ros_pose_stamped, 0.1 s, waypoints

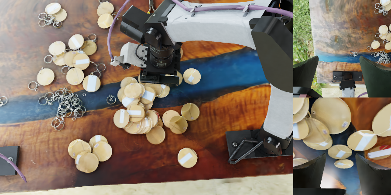R 208 -146 18, -1 -1 -100, 99 -15 -1, 62. L 278 426 313, 51 2 -86, 1 -100 -2, 87. Camera -104 -51 715, 34 -3 -94, -7 -100 0
right_pose: {position: {x: 0.2081, y: -0.1462, z: 0.0175}, orientation: {x: 0.758, y: 0.652, z: -0.006, w: 0.000}}
right_gripper: {position: 0.0618}
left_pose: {position: {x: 0.2784, y: 0.4263, z: 0.3126}, orientation: {x: -0.964, y: -0.005, z: -0.267, w: 0.009}}
left_gripper: {position: 0.0870}

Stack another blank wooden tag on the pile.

right_pose: {position: {x: 0.2061, y: -0.1479, z: 0.0119}, orientation: {x: 0.759, y: 0.651, z: -0.010, w: 0.004}}
right_gripper: {position: 0.0625}
left_pose: {position: {x: 0.2784, y: 0.4262, z: 0.3127}, orientation: {x: -0.964, y: -0.005, z: -0.267, w: 0.009}}
